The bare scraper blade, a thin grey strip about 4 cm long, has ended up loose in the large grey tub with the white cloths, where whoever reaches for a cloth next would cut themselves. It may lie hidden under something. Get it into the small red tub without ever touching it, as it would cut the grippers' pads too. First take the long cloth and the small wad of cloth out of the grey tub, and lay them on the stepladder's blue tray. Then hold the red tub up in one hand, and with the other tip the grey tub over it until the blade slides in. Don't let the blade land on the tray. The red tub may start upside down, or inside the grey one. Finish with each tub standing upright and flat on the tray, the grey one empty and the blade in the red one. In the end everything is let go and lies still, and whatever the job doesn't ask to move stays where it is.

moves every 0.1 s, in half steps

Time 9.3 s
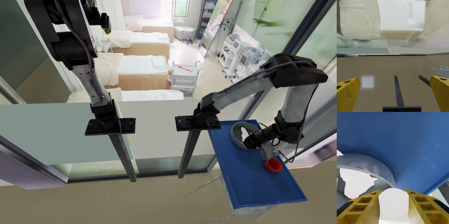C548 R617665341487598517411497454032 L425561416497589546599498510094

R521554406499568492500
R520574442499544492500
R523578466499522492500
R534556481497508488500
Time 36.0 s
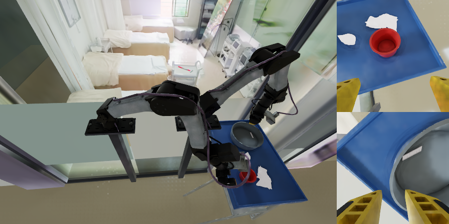C548 R637665382497600492453491412032 L587665307573567489485501401094

L583542516497476468500
L570518507497484474500
L548496503496490481500
L530490503497492486500
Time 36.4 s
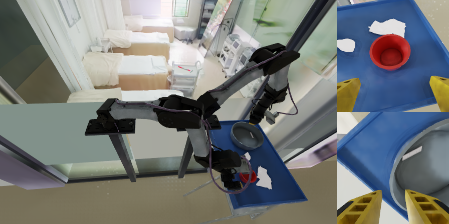C548 R637665382497600492453491412032 L595670307580560494491502400094

L514496503499494492500
L508502505499496494500
L508504505499496494500
L508504503499496494500
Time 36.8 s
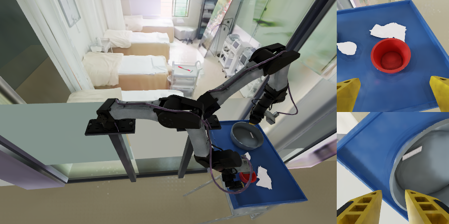C548 R637665382497600492453491412032 L596670307581558494492501400094

L506504503
L504502502
L504498500
L504496500
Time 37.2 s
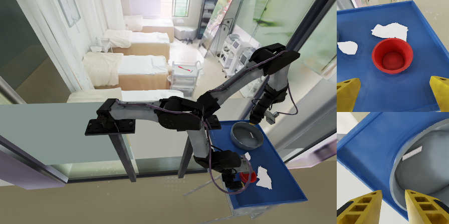C548 R637665382497600492453491412032 L597670307582557495493501400094

hold
hold
hold
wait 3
R502504502500500500492 L522510502
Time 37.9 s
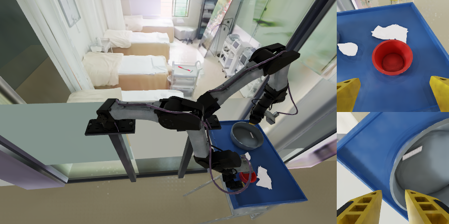C548 R637665382497600492453491412030 L597670307583556495493501400094

R504510504500500500492 L544518502
R502536502500500500495 L562534502
R502560500 L563548508501500506500
R498570498 L547552511503502510500
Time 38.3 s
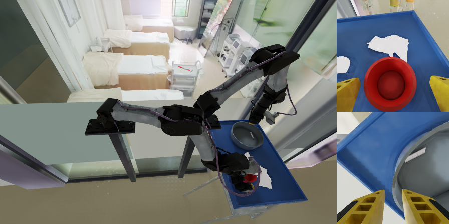C548 R638668383497600492453492412024 L609672306586552495495500400094

R494568495 L529552511505502515500
R498544498 L505538509505504515500
R502526498 L496524504503504512500
R502518498 L492516503503504508500
